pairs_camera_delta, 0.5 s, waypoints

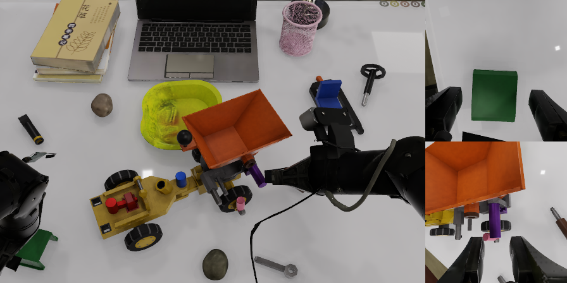R 110 53 676, -60 9 80, 80 -1 60, 25. L -311 153 702, -31 47 83, 23 -81 54, 68. Camera 726, 0 -56 -83

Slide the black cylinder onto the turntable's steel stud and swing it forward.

R: position x=+0 y=+0 z=+0 grip=-1 | L: position x=+4 y=-6 z=-13 rotation rx=-0.1 ry=+0.3 rz=-0.4 grip=+1
